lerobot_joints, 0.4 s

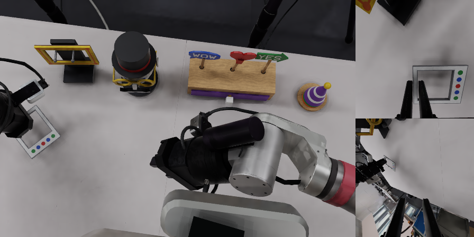R joints -46 -42 59 -116 -59 56 -3, 204 50 196, -10 63 -77, -35 -74 -57, 32. L joints -27 65 -43 -75 70 39 122, 302 431 58, 18 -5 -98, -67 -73 -9, 9. Camera 129 11 934, 24 3 -97, 13 -99 0
{"right_j1.pos": -46.5, "right_j2.pos": -41.6, "right_j3.pos": 58.9, "right_j4.pos": -115.6, "right_j5.pos": -59.3, "right_j6.pos": 55.7, "right_j7.pos": -2.6, "right_grip.pos": 37, "left_j1.pos": -26.6, "left_j2.pos": 64.9, "left_j3.pos": -42.7, "left_j4.pos": -75.0, "left_j5.pos": 69.9, "left_j6.pos": 38.7, "left_j7.pos": 122.4, "left_grip.pos": 11}

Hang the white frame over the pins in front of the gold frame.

{"right_j1.pos": -46.5, "right_j2.pos": -41.6, "right_j3.pos": 58.9, "right_j4.pos": -115.6, "right_j5.pos": -59.3, "right_j6.pos": 55.7, "right_j7.pos": -2.6, "right_grip.pos": 38, "left_j1.pos": -20.6, "left_j2.pos": 64.8, "left_j3.pos": -40.6, "left_j4.pos": -95.2, "left_j5.pos": 25.6, "left_j6.pos": 46.0, "left_j7.pos": 86.4, "left_grip.pos": 0}
